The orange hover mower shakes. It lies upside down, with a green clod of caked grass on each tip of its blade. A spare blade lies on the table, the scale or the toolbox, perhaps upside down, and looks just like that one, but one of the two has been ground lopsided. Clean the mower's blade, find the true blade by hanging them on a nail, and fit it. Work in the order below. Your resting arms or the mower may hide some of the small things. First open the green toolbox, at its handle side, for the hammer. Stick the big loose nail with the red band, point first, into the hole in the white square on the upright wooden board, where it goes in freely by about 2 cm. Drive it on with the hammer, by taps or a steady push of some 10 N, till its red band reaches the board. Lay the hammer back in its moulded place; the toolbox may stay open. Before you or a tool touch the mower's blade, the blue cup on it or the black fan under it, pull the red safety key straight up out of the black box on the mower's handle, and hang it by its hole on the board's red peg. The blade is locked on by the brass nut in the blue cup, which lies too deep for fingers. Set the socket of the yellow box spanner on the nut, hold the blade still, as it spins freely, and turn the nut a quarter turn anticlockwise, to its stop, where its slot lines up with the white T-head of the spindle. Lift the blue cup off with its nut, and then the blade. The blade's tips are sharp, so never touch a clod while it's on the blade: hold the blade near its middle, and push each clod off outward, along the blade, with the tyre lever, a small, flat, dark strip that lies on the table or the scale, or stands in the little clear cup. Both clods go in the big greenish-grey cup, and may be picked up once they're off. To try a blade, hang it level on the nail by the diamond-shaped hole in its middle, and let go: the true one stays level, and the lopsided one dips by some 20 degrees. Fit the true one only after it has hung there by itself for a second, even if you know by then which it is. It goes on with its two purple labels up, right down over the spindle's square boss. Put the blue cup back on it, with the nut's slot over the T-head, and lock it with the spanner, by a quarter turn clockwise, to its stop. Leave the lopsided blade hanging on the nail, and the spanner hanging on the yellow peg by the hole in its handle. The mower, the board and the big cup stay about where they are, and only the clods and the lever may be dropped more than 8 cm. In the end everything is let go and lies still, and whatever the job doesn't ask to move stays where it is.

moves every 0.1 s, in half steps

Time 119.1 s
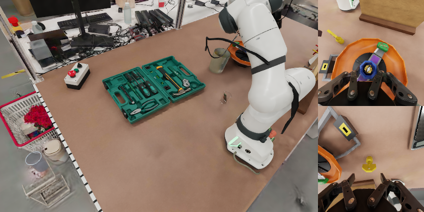C549 R724655560526588460583501556085e798524554 L671661524543589483463500407055e592564432

L502464499
L501478497
L499484496
L499482498
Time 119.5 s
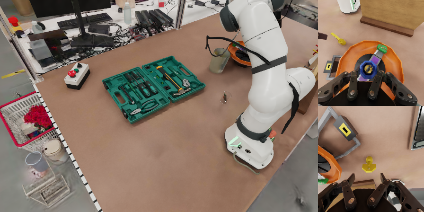C549 R724656561526588461583500556085e798524554 L671656524543589483463500407055e592562431

L499478498
L499480498
L500482496
L500482496
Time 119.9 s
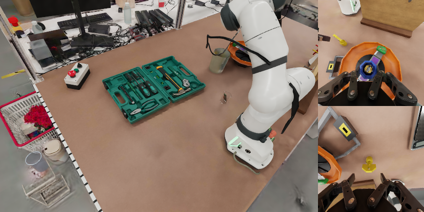C549 R724656561526588461583500556085e798524554 L671653524543589483463500407055e592561431

L499486496
L499492496
hold
hold
hold
